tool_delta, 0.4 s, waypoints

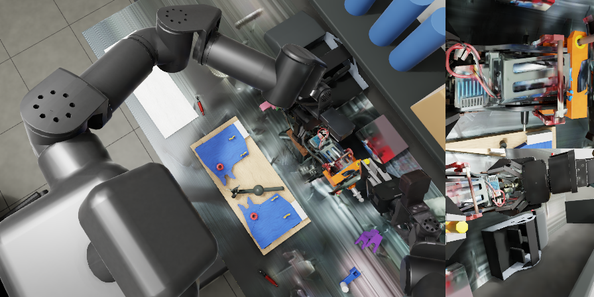R 371 799 108, -23 59 78, 95 -3 31, 14. L 258 888 216, 23 91 -34, -83 0 -56, 76. Camera 1026, 0 98 19, 100 0 0

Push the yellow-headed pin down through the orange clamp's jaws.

R491500506500500500486 L500500500500500500459
